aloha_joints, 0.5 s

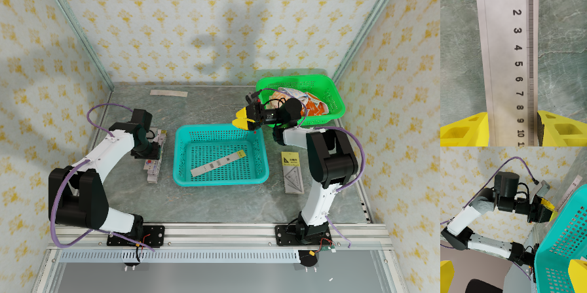R joints 11 111 59 73 -84 89, 356 -63 233, -11 99 4, 35 8 -93, 93. L joints -4 86 58 -52 -3 -5, 290 275 82, 20 3 -98, -4 -100 -3, 34. Camera -112 3 855, 50 -1 -87, 0 -100 0
[-0.065, 1.495, 1.020, -0.900, -0.047, -0.082, 0.37, 0.197, 1.938, 1.033, 1.268, -1.474, 1.562, 1.00]

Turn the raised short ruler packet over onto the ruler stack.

[-0.063, 1.516, 0.944, -0.787, -0.019, -0.065, 0.30, 0.197, 1.938, 1.033, 1.268, -1.474, 1.562, 0.99]
